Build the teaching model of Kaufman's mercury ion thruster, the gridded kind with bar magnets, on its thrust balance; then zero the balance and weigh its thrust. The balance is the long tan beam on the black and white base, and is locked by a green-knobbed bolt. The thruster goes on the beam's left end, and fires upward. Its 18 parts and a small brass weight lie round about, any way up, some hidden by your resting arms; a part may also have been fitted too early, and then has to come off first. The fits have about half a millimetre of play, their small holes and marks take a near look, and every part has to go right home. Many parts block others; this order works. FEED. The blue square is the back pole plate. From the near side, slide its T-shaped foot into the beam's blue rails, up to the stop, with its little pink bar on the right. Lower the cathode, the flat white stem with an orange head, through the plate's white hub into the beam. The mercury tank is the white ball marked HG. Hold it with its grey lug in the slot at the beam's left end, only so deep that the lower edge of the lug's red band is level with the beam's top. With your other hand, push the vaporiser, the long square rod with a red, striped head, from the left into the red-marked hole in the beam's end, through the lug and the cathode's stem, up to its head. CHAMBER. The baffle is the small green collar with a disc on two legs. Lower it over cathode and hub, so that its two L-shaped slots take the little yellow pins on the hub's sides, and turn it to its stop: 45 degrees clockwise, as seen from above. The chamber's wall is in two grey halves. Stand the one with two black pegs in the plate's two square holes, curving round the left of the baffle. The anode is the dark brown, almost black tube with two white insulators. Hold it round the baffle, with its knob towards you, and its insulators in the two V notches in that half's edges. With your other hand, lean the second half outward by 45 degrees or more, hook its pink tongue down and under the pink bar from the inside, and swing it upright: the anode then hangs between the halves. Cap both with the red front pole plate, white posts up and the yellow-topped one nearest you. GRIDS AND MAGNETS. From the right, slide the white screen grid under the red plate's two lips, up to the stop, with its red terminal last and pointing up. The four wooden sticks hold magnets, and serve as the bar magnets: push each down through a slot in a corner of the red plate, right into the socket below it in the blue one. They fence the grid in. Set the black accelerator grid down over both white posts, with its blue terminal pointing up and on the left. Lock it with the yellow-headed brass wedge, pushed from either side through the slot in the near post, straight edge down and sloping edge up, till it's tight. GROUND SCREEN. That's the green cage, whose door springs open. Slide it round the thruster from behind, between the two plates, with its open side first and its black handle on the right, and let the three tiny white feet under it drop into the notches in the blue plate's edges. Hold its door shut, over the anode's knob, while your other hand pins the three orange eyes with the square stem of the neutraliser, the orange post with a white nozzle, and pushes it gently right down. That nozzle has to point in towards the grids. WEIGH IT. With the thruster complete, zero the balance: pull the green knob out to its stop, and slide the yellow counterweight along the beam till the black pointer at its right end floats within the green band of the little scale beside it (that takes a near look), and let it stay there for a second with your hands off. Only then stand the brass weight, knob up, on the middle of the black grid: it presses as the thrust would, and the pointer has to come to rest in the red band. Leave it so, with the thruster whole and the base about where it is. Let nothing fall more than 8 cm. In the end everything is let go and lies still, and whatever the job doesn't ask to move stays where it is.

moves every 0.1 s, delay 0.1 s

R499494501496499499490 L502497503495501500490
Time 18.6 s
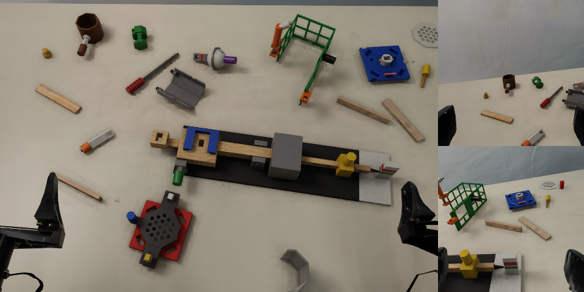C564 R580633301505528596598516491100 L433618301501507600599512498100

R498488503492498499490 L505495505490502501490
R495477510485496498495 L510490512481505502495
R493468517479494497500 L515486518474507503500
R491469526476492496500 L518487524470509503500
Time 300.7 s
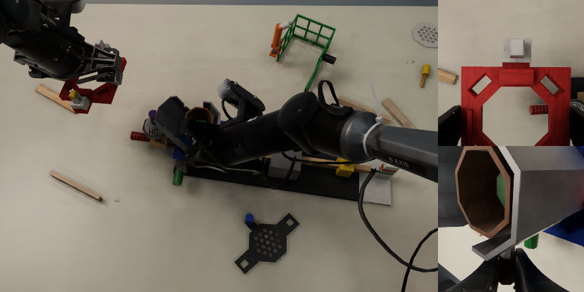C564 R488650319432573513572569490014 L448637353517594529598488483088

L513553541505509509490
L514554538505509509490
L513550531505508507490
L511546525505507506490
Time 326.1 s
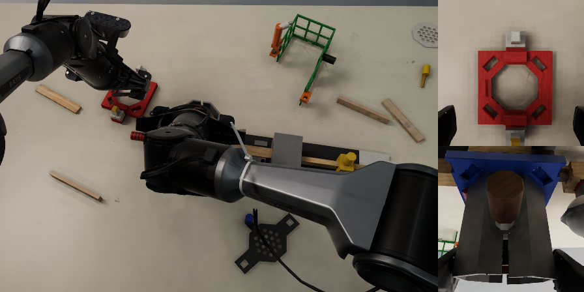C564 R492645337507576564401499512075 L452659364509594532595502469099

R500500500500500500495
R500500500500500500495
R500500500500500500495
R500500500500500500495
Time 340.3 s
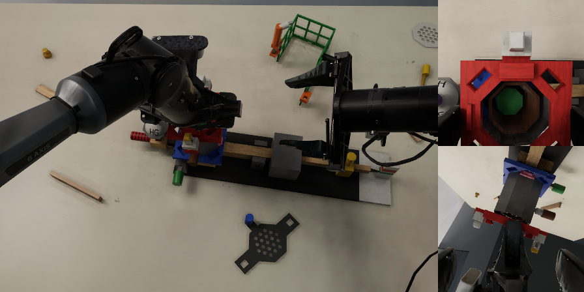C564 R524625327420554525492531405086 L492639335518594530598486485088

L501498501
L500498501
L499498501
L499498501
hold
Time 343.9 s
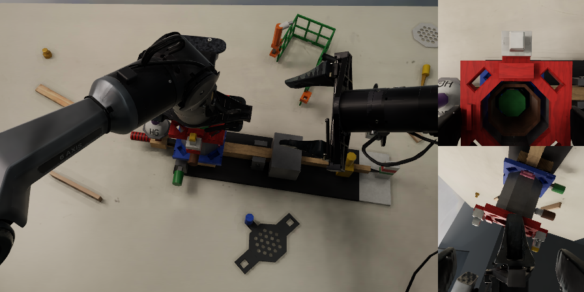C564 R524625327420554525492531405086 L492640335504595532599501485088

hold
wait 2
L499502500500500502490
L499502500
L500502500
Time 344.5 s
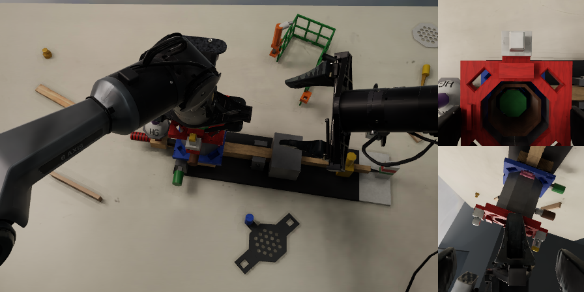C564 R524625327420554525492531405086 L492640335503595532599502485088

L500502500
hold
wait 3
L500501500500500501514
L501501500500500501513
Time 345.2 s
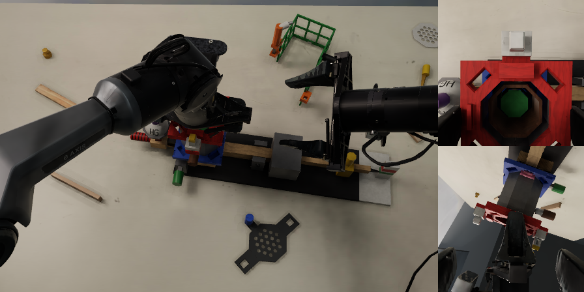C564 R524625327420554525492531405086 L492640335502595532599503486088

L500500500500500501511
hold
hold
hold
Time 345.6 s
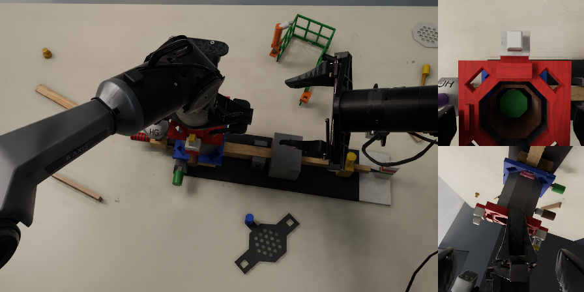C564 R524625327420554525492531405086 L492641335501595532599504485099

hold
L500495498
L500489496
L499479492500501500500
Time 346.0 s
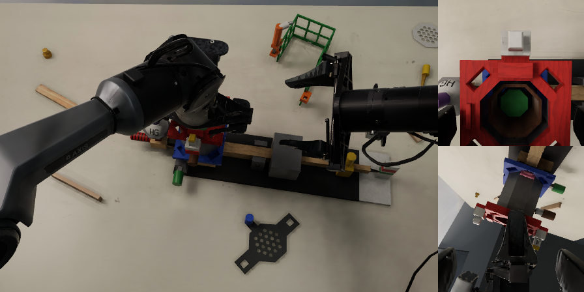C564 R524625327420554525492531405086 L492640335501595532599504485099

L498471488
L494472480500509502460
L492477473499516505460
L487491463496528510460
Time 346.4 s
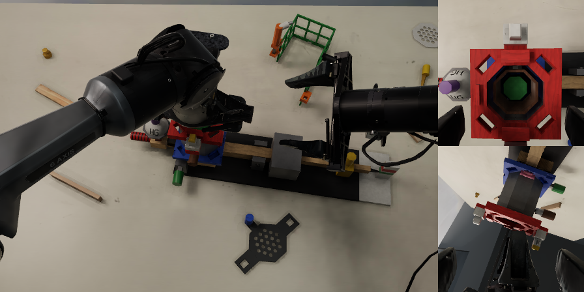C564 R524625327420554525492531405086 L491633331500595532598506482076

L481504455494536514466
L477514450493542516480
L475517449493544516493
L473517450492545515500
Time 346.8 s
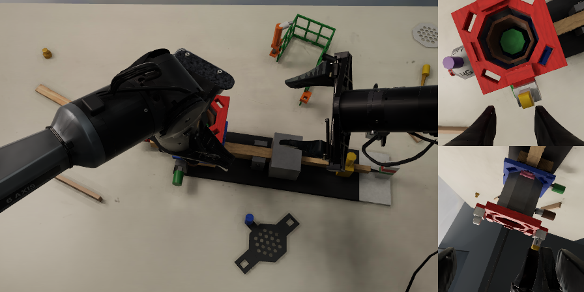C564 R524625327420554525492531405086 L486633318497596527582518445033

L471517451492545515500
L469520455491544516500
L468524460491543517500
L466530477492539522500
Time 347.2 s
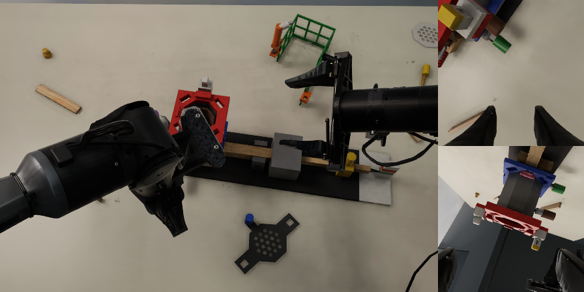C564 R524625327420554525492531405086 L478639303492598520542522412033

L464535492494536527500
L463537507496534533500
L463539516496532536500
L467536519496532535500
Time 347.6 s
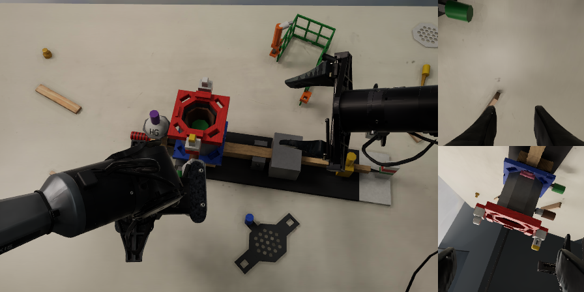C564 R524625327420554525492531405086 L467650299470593520497520402033

L469533518495531534500
L476525514494526527500
L482518510494521521500
L489510505496512512500
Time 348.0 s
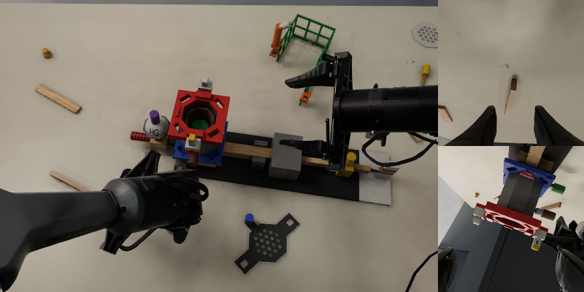C564 R524625327420554525492531405086 L457660305447580528463508408033

L493506501497507506500
L495504498498503503500
L496503497498502502500
L496503496498502502500
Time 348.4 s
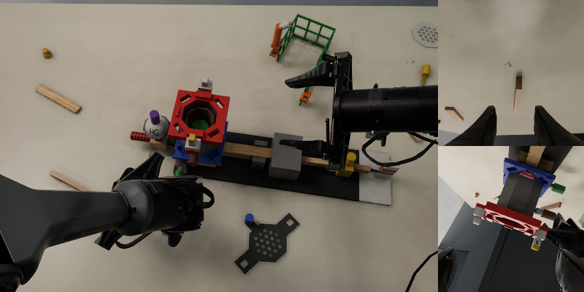C564 R524625327420554525492531405086 L456661306444577531456504410033

L496503496498501502500
L497503497
L498502498
hold
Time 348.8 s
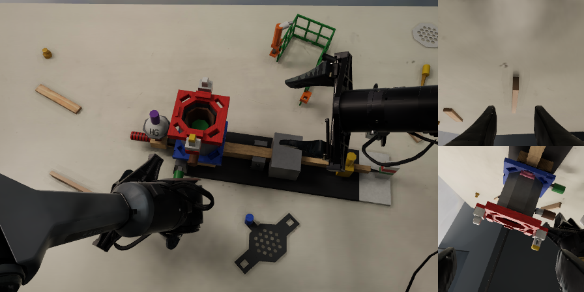C564 R524625327420554525492531405086 L455662306443577530455502411033

hold
hold
hold
L496504503
L492509505
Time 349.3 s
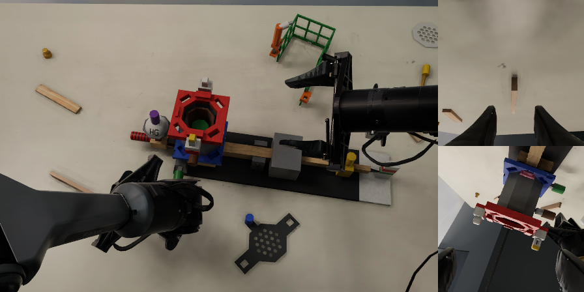C564 R524625327420554525492531405086 L455662305443577530455502411033

L486517509
L481523512
L481524512
L482522511
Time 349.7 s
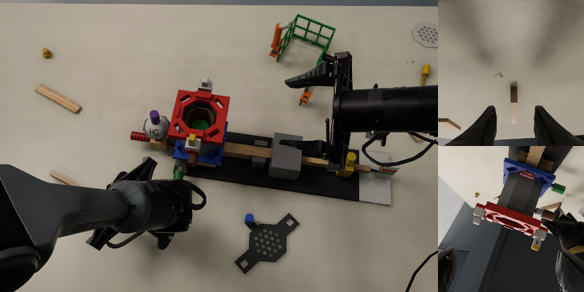C564 R524625327420554525492531405086 L451668307443577530453500412033

L487516509
L491510506
L495505504
L497502502
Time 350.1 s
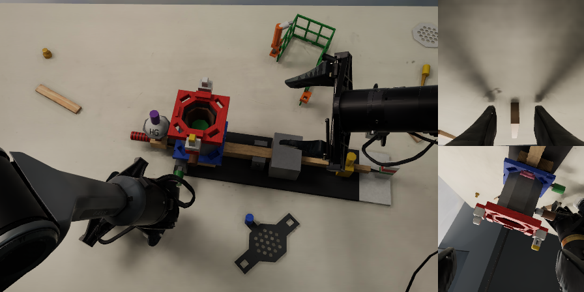C564 R524625327420554525492531405086 L447673310444577530453500412033

L498500502502498500483
L498500501502498500483
L497500501501498500491
L498500501
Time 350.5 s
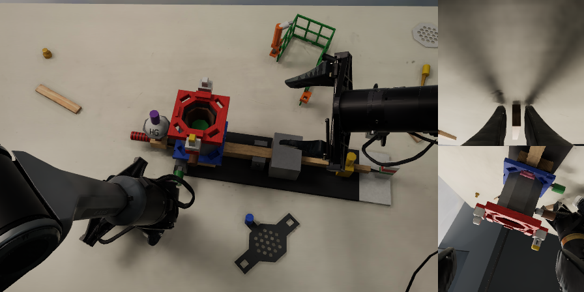C564 R524625327420554525492531405086 L447674310444577531454501411016

hold
hold
hold
L500500500500499500485
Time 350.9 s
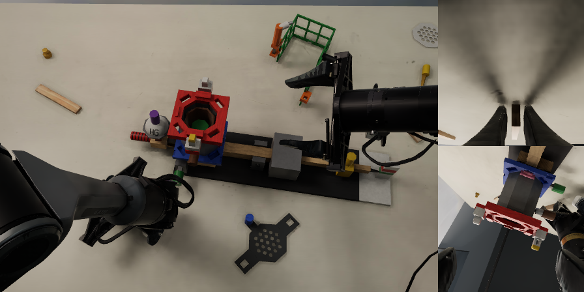C564 R524625327420554525492531405086 L446674310443577530454501411016

L500500500500499500485
L500499500500500500495
L500499500501500500495
L500500500500500500495
hold
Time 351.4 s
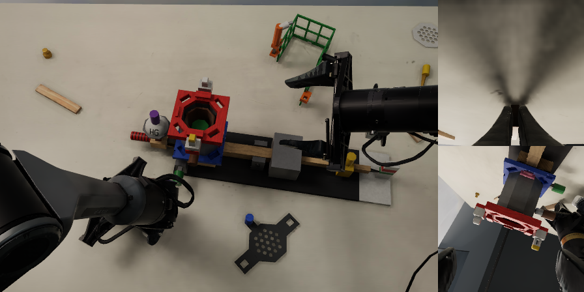C564 R524625327420554525492531405086 L446674310443577530454501411006

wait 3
L500494500
L500489500
L502478500500500499495
L504468499
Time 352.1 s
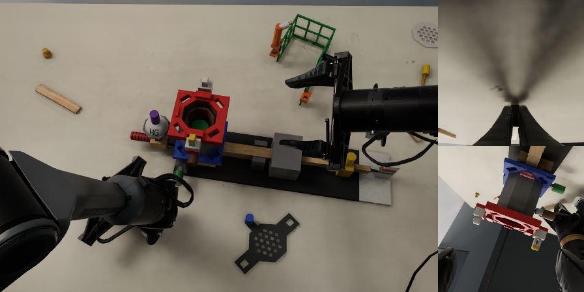C564 R524625327420554525492531405086 L446672310443576530454501411006

L514463494498497492495
L522461488495496486495
L537461481492497477495
L547461475489498471495
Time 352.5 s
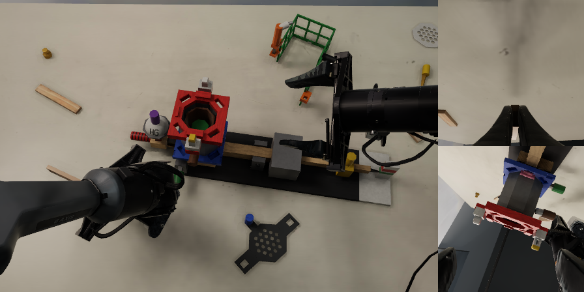C564 R524625327420554525492531405086 L451661308450582527457504410006

L553459472489501468495
L555456470489504467495
L552453473491507468495
L550450476493508468495
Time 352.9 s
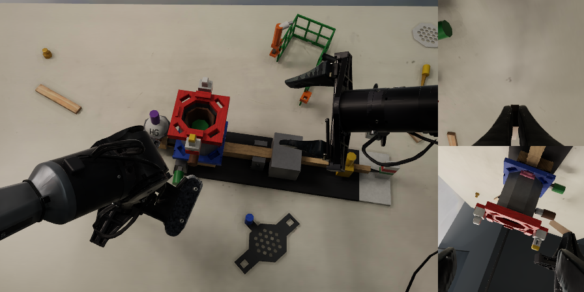C564 R524625327420554525492531405086 L467648301481597517460508409006

L543450492499504472495
L537450508503500476495
L528450529507492481495
L520450544510488484495
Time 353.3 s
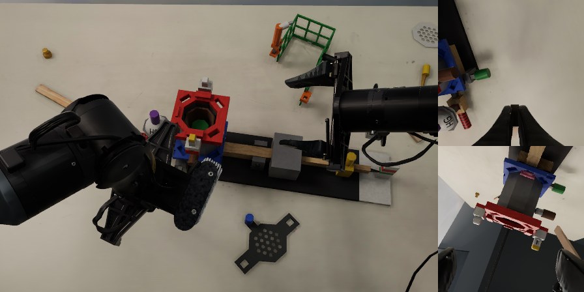C564 R524625327420554525492531405086 L480632300510598517461519410006

L514451551511485486495
L509453554511483487495
L505453554512482487495
L501451554512482487495
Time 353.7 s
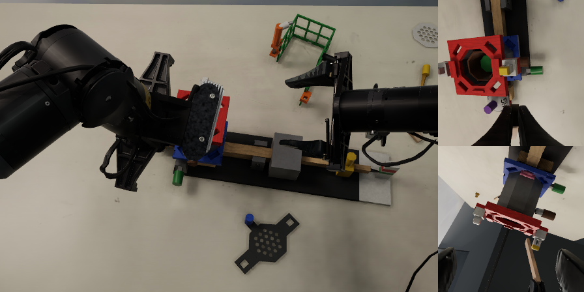C564 R524625327420554525492531405086 L484617317520593531479535409006

L496450553513482487495
L492449553513482487495
L494458546509482485495
L498467540505482482495
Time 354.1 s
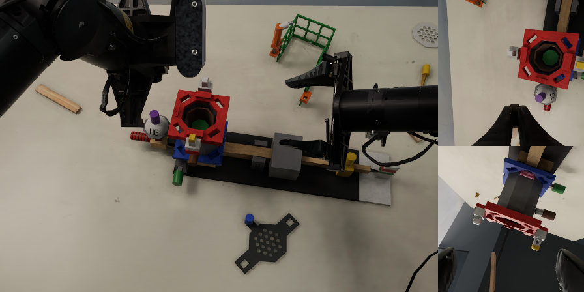C564 R524625327420554525492531405086 L482602334523585547503547412006

L509488527496482476495
L521505518488481469495
L528515512482480465495
L529520509479479464495
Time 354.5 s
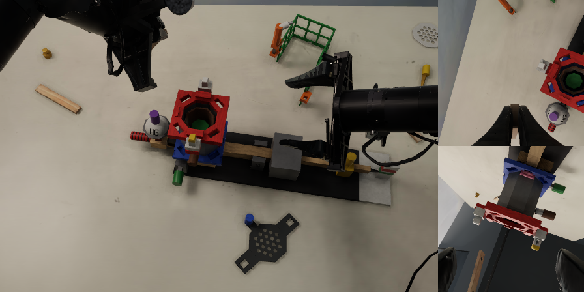C564 R524625327420554525492531405086 L483600343533582548532538413006

L524520508481481469495
L518518508485484475495
L512513507492489484495
L507510506497493490495
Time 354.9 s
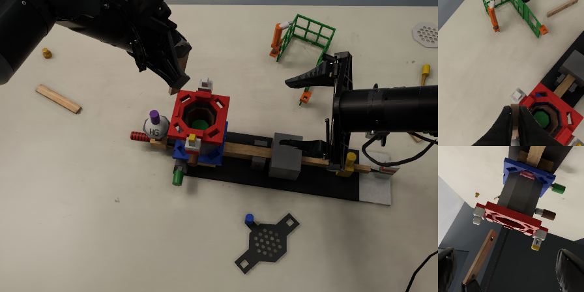C564 R524625327420554525492531405086 L489608345548578539556506417006

L504503505500496494495
L503499504501498496495
L503496504502499497495
L502495504502499498495
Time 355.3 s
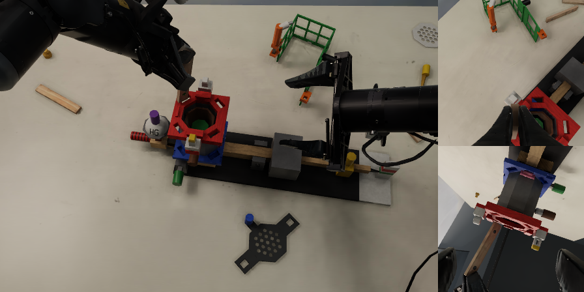C564 R524625327420554525492531405086 L490611345551577538559501420006

L502496504502499498495
L502496503502499498495
L502496503
L501497502
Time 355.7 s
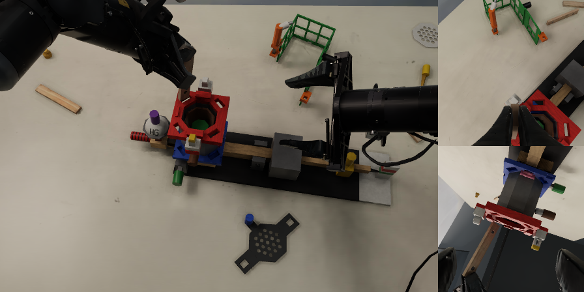C564 R524625327420554525492531405086 L490611346551576540560501420006

hold
hold
hold
L500500500500500500508
L500501500
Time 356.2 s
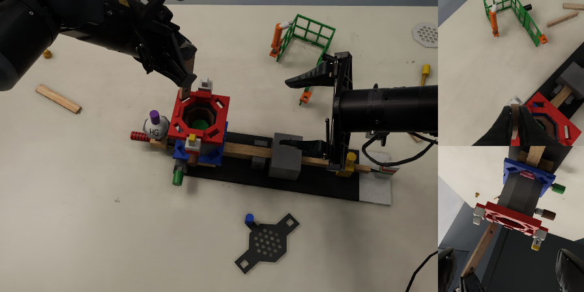C564 R524625327420554525492531405086 L490611346552576540560501420006

L500502500
L500504500
L500504499
L500504499
